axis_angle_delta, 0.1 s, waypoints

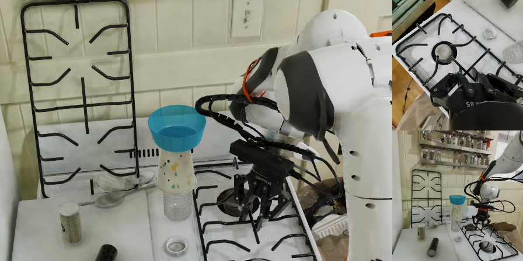R 512 -11 49, -28 42 -86, 83 56 0, 34. Camera -376 403 1006, 77 -25 -59, -31 -95 0

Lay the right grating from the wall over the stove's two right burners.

position: 0.5 0.4 -0.8; rotation: 0.21 -0.51 0.83 1.1; gripper: 0.0
